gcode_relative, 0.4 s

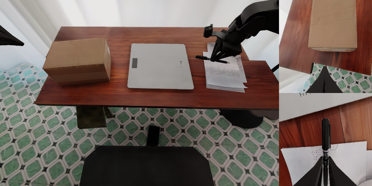R 605 -276 55, 2 21 -98, 97 -26 -3, 10. L 556 422 170, 31 -54 -78, -95 -16 -27, 0. Base. Camera 220 22 432, 50 2 -87, 1 -100 -1

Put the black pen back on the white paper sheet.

T1 G91 G1 X8.7 Y-57.0 Z0.9 A-0.8 B-1.2 C-0.4 S0.0
